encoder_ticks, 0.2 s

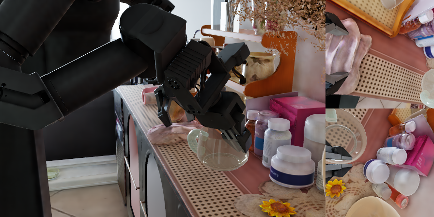R joints 37 -17 -7 -154 33 68 52, 285 -291 104, 58 16 -80, 46 -87 16, 9. L joints 108 129 66 -134 79 36 32, 244 49 43, 21 -46 -86, -91 -41 -1, 77. Camera 1 -900 363, 19 94 -27, 98 -20 -1
2473,1854,1963,295,2419,2824,2644,9,3274,3514,2793,520,2951,2461,2410,77

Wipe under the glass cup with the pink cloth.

2499,1877,1876,311,2386,2783,2666,0,3293,3523,2785,540,2933,2449,2404,79
